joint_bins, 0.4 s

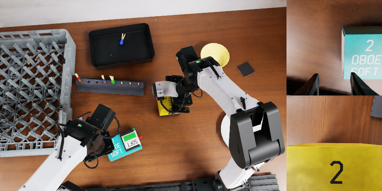R joints 14 104 73 -55 -23 -77, 312 -99 88, -4 40 -91, 100 6 -2, 92. L joints -30 71 45 -65 -1 -49, 152 157 92, -1 1 -100, 31 -95 -1, 36. Camera 21 11 915, 36 -2 -93, -8 -100 -1

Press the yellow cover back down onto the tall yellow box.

117 111 157 92 127 118 255 128 128 128 128 128 128 94
